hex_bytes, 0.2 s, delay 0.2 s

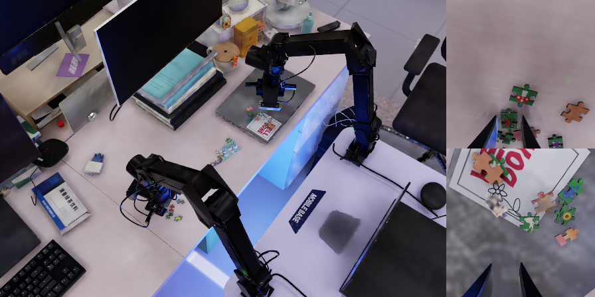R 159 1156 956, 0 100 0, -100 0 9, 22. L -181 1206 565, 0 100 0, 40 0 92, 21. Camera 1219, 0 84 55, 100 0 0

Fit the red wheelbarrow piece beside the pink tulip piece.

800800800800800800BEA80980A7F57F380B800EB0
